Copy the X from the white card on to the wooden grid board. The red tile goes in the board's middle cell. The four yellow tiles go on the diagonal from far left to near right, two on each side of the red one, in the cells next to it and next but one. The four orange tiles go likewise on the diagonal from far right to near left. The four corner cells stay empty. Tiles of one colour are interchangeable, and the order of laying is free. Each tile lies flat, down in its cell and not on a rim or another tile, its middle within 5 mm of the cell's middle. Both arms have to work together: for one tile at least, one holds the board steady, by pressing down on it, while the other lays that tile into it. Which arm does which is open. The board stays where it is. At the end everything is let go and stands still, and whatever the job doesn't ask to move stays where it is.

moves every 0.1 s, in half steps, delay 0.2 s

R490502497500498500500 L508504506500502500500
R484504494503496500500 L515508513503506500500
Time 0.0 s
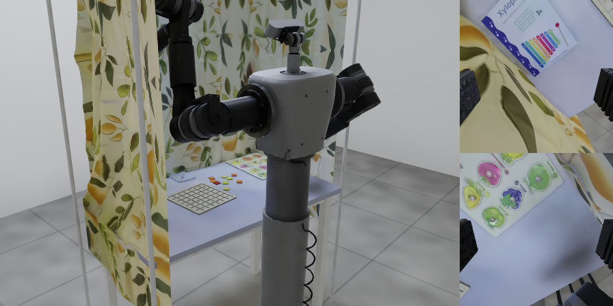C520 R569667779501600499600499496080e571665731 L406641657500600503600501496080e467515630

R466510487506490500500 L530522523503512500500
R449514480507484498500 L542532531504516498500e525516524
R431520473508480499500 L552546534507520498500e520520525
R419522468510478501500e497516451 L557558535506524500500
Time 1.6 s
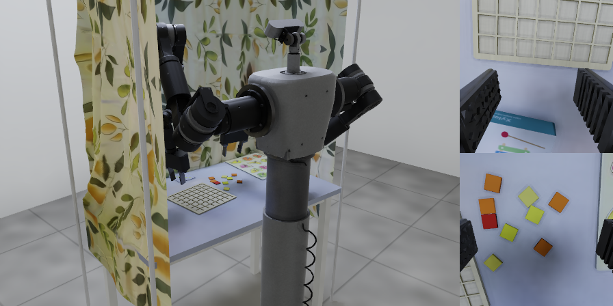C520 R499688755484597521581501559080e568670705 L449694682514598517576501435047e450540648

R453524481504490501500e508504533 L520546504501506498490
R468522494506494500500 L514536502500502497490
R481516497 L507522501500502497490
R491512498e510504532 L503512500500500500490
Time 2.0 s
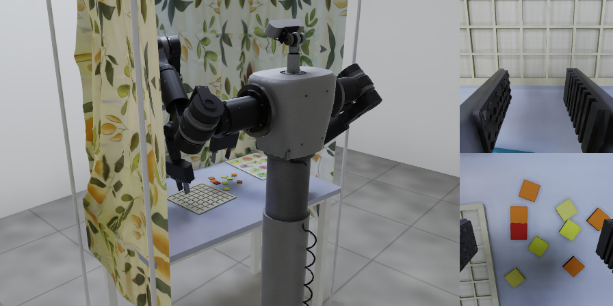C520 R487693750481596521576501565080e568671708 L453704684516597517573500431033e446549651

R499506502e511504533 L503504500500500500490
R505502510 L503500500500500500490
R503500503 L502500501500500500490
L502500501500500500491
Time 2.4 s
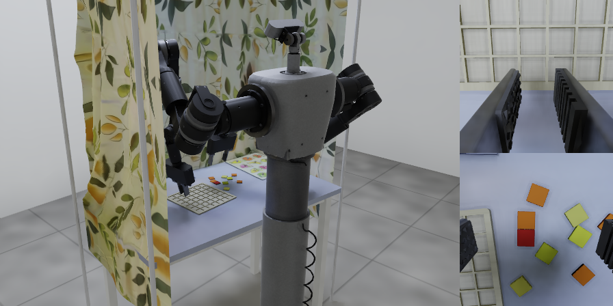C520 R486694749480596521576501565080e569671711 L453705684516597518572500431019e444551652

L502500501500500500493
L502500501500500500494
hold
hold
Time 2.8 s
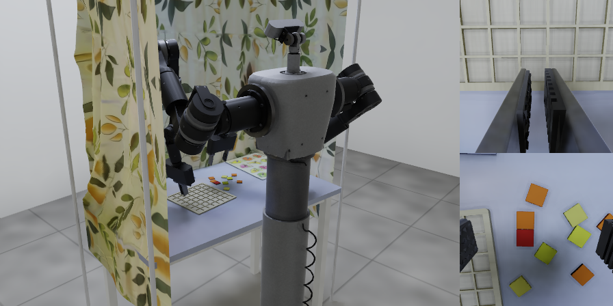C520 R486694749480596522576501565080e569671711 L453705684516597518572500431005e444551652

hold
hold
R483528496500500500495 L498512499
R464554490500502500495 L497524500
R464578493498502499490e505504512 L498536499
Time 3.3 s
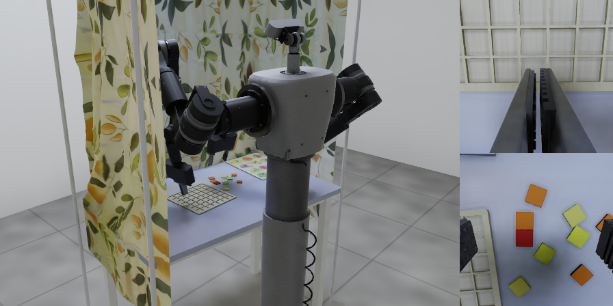C520 R484696750480595523576501565078e569671711 L453706684516597518572501431003e444553652

R470594495498502499490e513508519 L496544499
R495572506500502497490 L497538497
R508540506500500497490 L497530497
R505518504500500500490 L498520499
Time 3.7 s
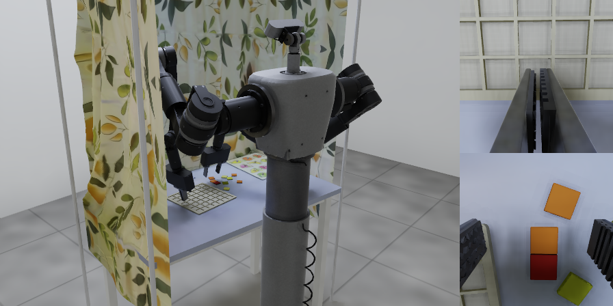C520 R478712749481596522577501563064e570672712 L453714684516597518572500431003e441559654

R503506500500500500490e508502528 L500512500
R500502500500500500490e507500535 L498508499
R502500507501500498490 L498506499
R502500504501500498490 L500504500
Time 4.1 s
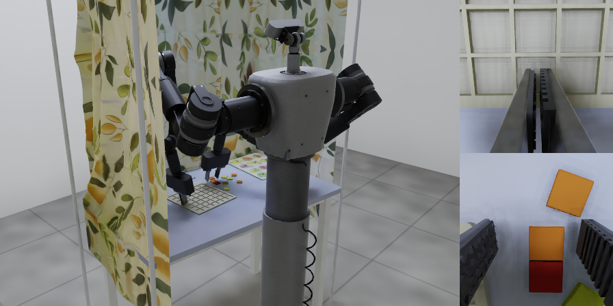C520 R479715749481596522577501564049e572673714 L452717684516597518572500431003e440562654

R500500500500500500490
R500500500500500500491
R500500500500500500495
hold
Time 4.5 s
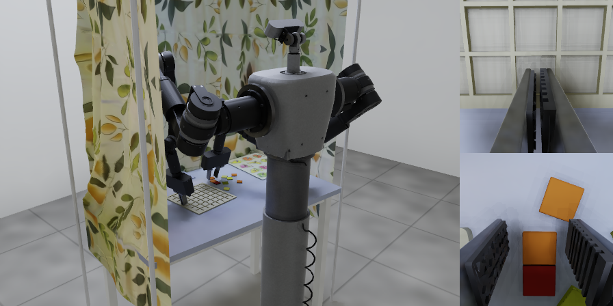C520 R479715749481596522577500563035e572673716 L452717684517597518573500431003e440562654

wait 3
R500510503
R500520506
R503520503
R503514500
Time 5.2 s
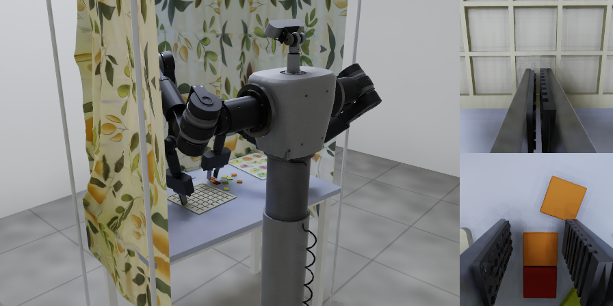C520 R479716750481596522577501564034e573673716 L452717684517597518573500431003e440562654

R501508498500500500495e506500524
R500506500500500500495e507498529
R502504510501500498490
R500500503501500498490
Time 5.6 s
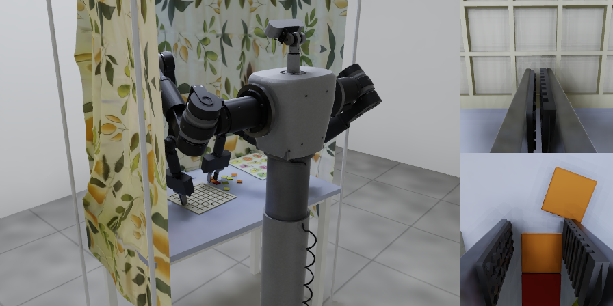C520 R479718749481596522578501563030e574674718 L452717684517597518573500431003e440562654

R503502503501500498491
R503500500500500500493
R500500500500500500495
R500500500500500500495
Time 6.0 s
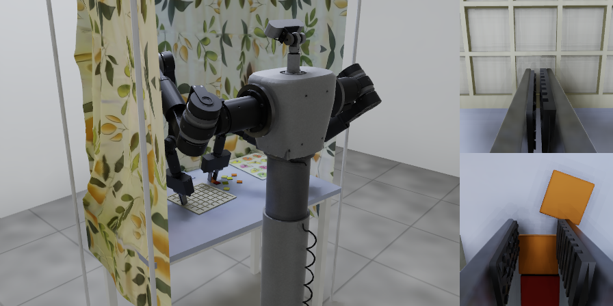C520 R479718750481596522578501563024e574673720 L452717684517597518573500431003e440562654

R500500500500500500505
R500486497
R498472496
R495476496502492501500
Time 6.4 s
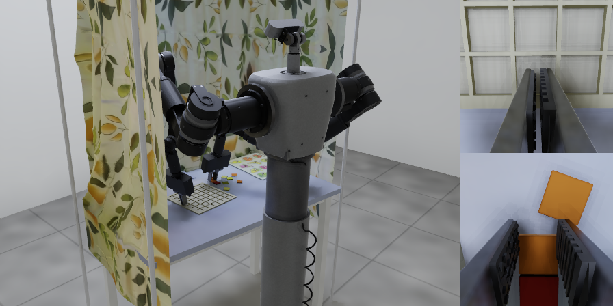C520 R479718750482596522578501563024e574673720 L452717684517597518573500431003e440562654

R494484498502484501500 L500502500
R492486491504472501500e511500528
R487484484506460502500e514500533
R481484479507448504500
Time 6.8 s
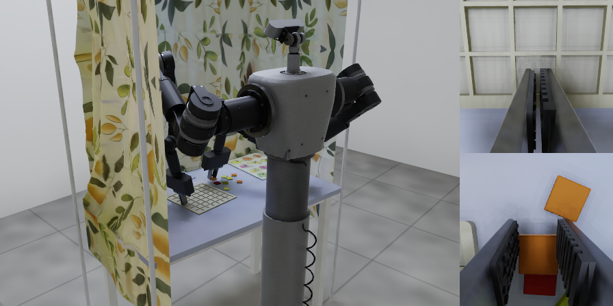C520 R478714748479596521571501570024e574673721 L452717684517597518573500431003e440562654

R479486472507440504500
R477488465508434506500
R476488461508428506500
R477492459506426508500
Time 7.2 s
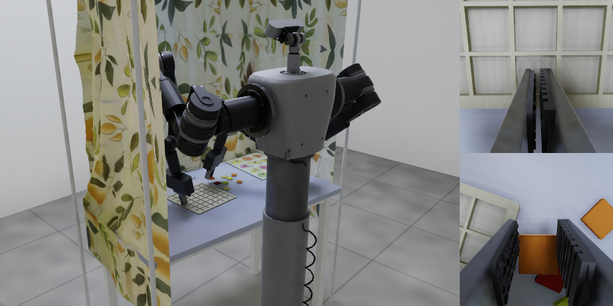C520 R473710740467593512529498596024e577673727 L452717684517597518573500431003e440562654

R474492460505426510500
R477494459504428508500
R477496459502428507500
R477498465501436508500
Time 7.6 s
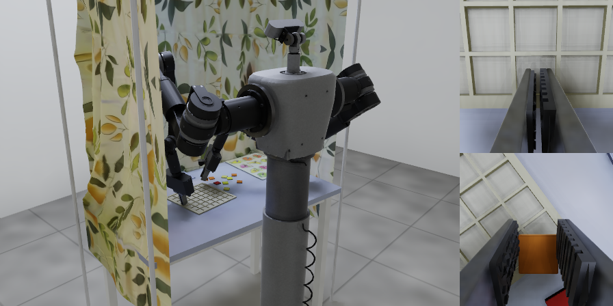C520 R468708730458590493471494596024e578672733 L452717684517597518573500431003e440562654

R479498469499444507500
R482502472499456504500
R482504474499468504500e477486491
R487508481500482503500e485494487
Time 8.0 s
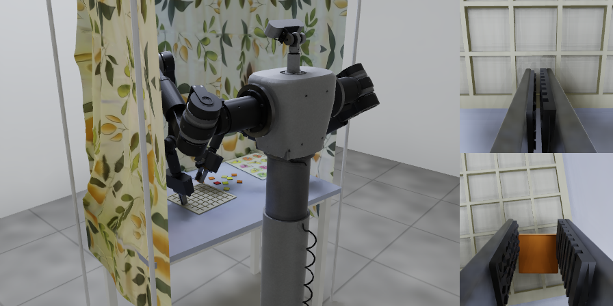C520 R464708723460588474434492574024e575668736 L452717684517597518573500431003e440562654

R492508488
R503512497
R510516501
R512514502
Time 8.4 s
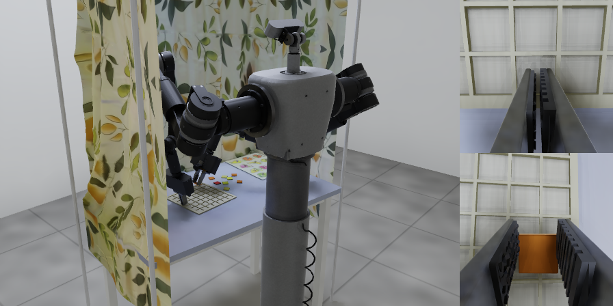C520 R462710720461588471428490569024e573668735 L452717684517597518573500431003e440562654

R510512501
R504506501
hold
hold
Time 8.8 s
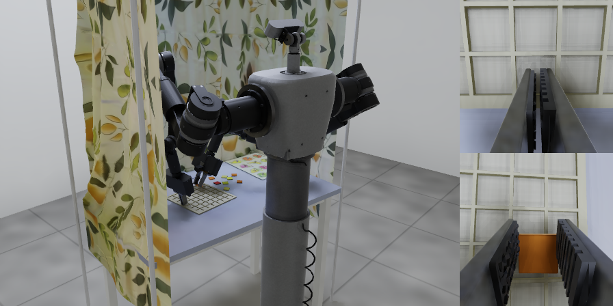C520 R464712720461588471428491569024e575669735 L452717684517597518573500431003e440562654

hold
R506508502
R509516505
R510514503
R509510502
R507510501
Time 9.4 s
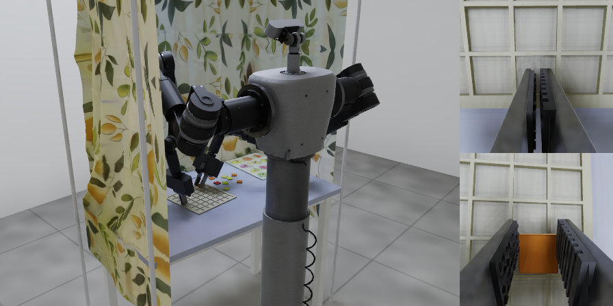C520 R465714721461588472428490569024e576670735 L452717684517597518573500431003e440562654

R506510500
R507506501
R508502499
R506502500
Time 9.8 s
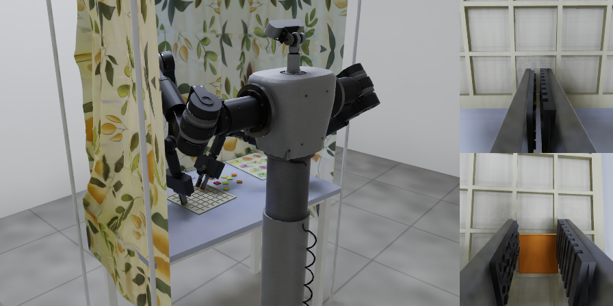C520 R466716721461588472428490569024e578671735 L452717684517597518573500431003e440562654

hold
hold
hold
R500500500502500501514
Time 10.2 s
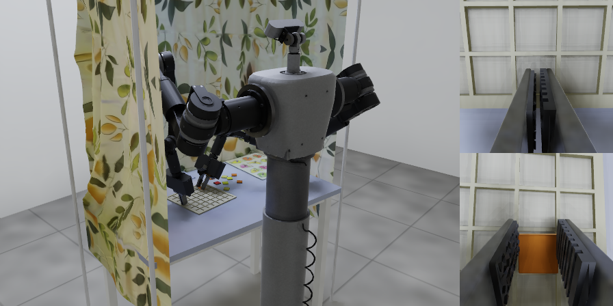C520 R466716721460587472428490569024e579671735 L452717684517597518573500431003e440562654

R500500500503500500510
hold
hold
hold
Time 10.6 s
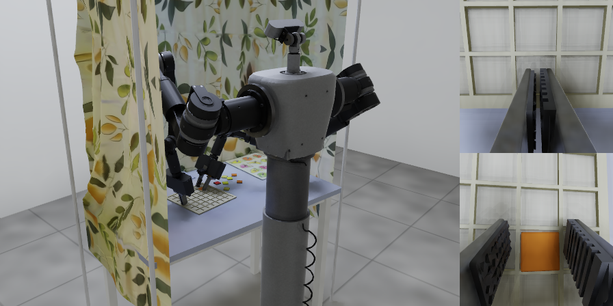C520 R467716721461588472428490569034e579671735 L452717684517597518573500431003e440562654

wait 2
R499486504
R498472506
R499476510500512500500
R502484510500522500500
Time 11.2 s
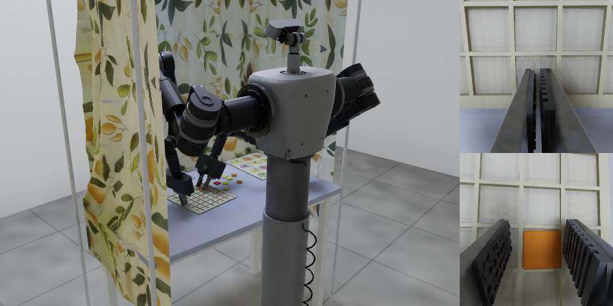C520 R467714721462588472428490568034e579672735 L452717684517597518573500431003e440562654

R513486519500538497500
R524486531500554494500
R530488542500566494500
R537492550500578494500
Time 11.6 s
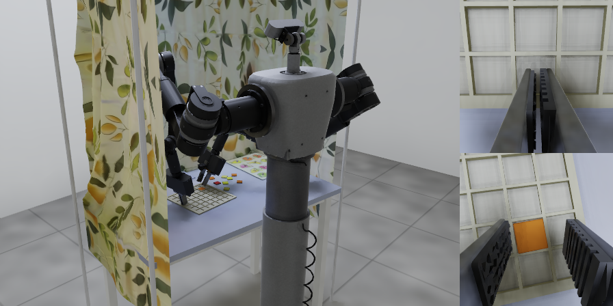C520 R469710726457589485451491587034e581673734 L452717684517597518573500431003e440562654

R543492555498584493500
R546494557498588493500e502518452
R546496560497592495500e493514449
R547498556493592496500
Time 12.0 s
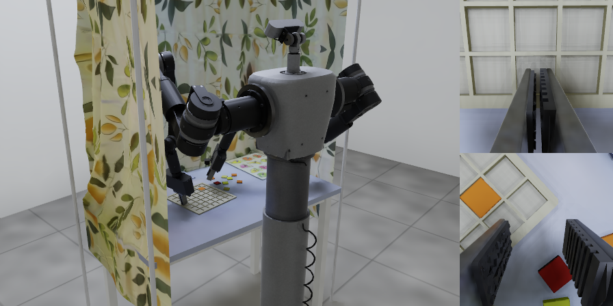C520 R479709740462592512514493599034e584677728 L452717684517597518573500431003e440562654

R549498557493588496500
R550500556491584498500
R547502553493578499500
R545506549493572499500
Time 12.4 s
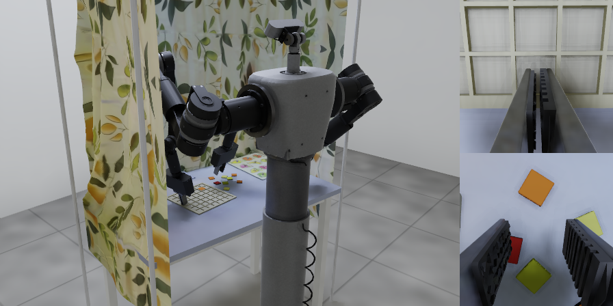C520 R489708753479593528574497567034e582678721 L452717684517597518573500431003e440562654

R541508545494562500500
R539510541494556500500
R534510534496546502500
R528512526496536502500
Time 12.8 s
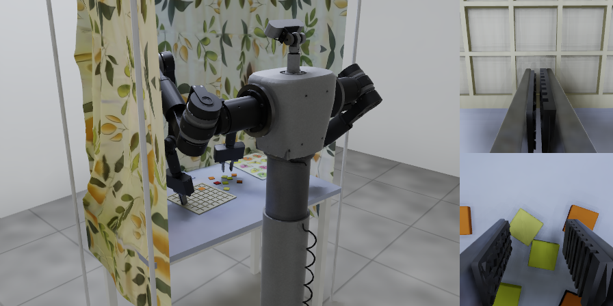C520 R499711763494595531597499522034e579677719 L452717684517597518573500431003e440562654

R523514522497528500500e507500519
R517514517499518502500e510500522
R513510516500510500500
R508510509500506500500
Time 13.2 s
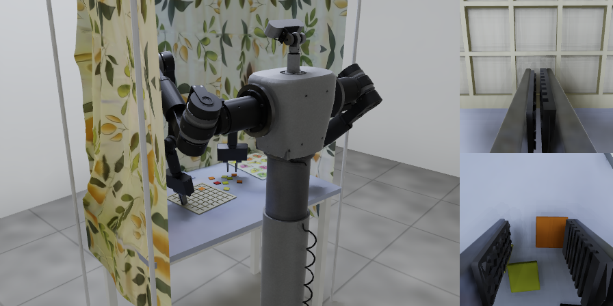C520 R504713768500596529600500500034e579676720 L452717684517597518573500431003e440562654

R503506505
R503504503
hold
Re504500511
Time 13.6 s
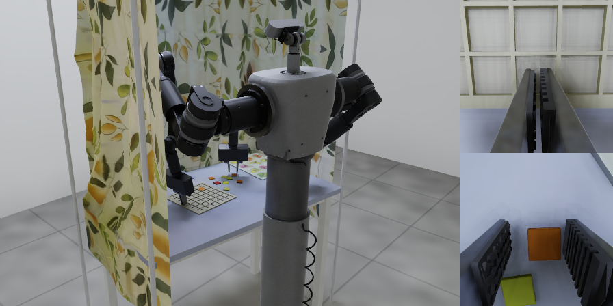C520 R505714769500596529600500498034e580677722 L452717684517597518573500431003e440562654

Re504498511
hold
hold
hold
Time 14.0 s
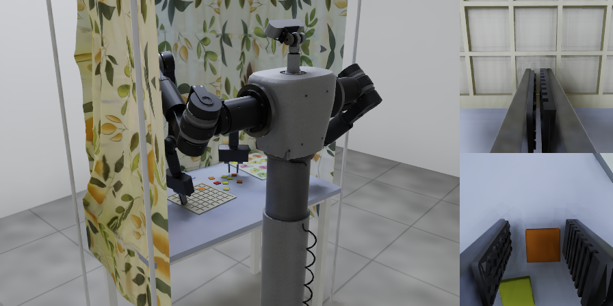C520 R505715769500596529600501498034e581677723 L452717684517597518573500431003e440562654

hold
R503508503500494500500
R506516505500490500500
R507518504
R504518501
R503512500498500499495
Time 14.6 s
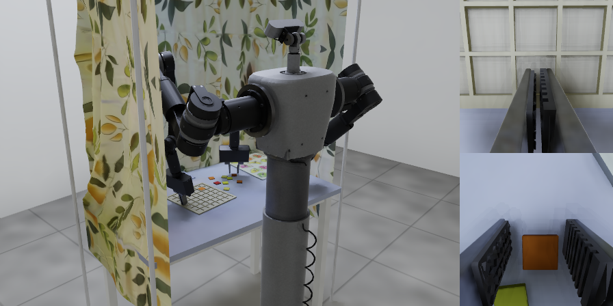C520 R506716770499596529600501501034e582677723 L452717684517597518573500431003e440562654

R503506500498500499495
R500502500500500500490
R500502500500500500490
R500500500500500500492
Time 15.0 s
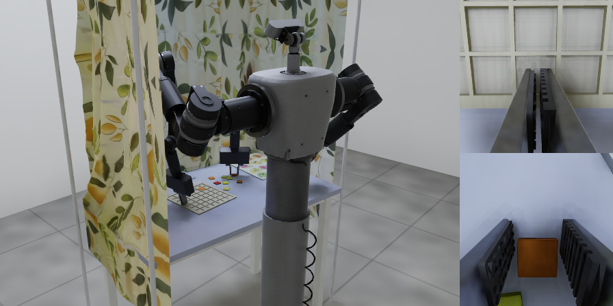C520 R506718770499596529600500502025e583678723 L452717684517597518573500431003e440562654

R500500500500500500493
R500502500500500500495
R498486499500500500495
R496468499500500500505
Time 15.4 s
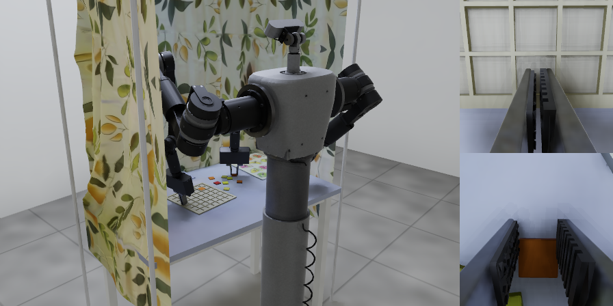C520 R506718770499596529600500502024e583678723 L452717684517597518573500431003e440562654

R494476498500494500500
R491484498502488501500
R486488486503478500500
R480488478504466498500
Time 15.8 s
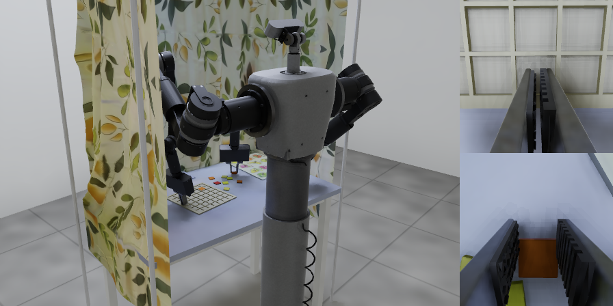C520 R505714770498596529600500506024e582677724 L452717684517597518573500431003e440562654

R472490468506456500500
R468490460506450500500
R464492453506440500500
R457492448507434501500
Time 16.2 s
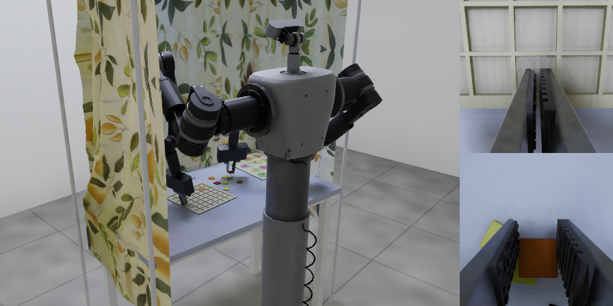C520 R499711763489595530592499538024e584678725 L452717684517597518573500431003e440562654

R457494442507430501500
R454494437506426502500
R455496436507424504500
R455496433506422505500
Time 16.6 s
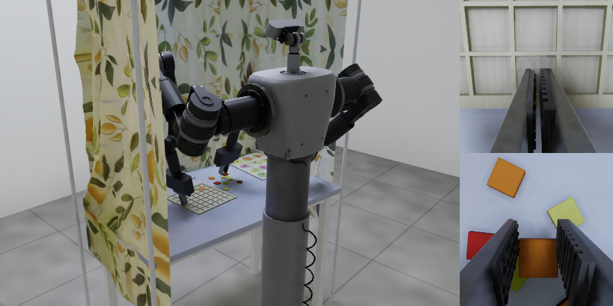C520 R489710750473593523558497581024e586679727 L452717684517597518573500431003e440562654

R455496433506420505500
R455498436506422505500
R456500434503424505500
R457500437502428507500e478486505
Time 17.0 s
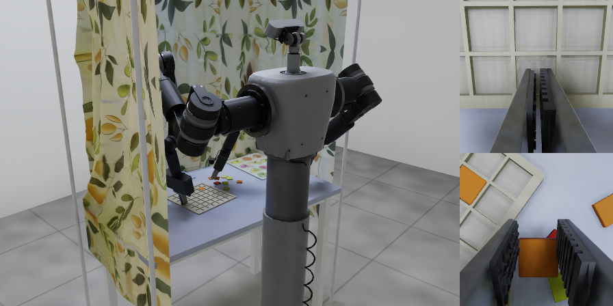C520 R479709734459591505500494600024e587678730 L452717684517597518573500431003e440562654

R457498440500434506500e469484500
R461500438499438504500
R461498444499448504500
R466502450499456504500
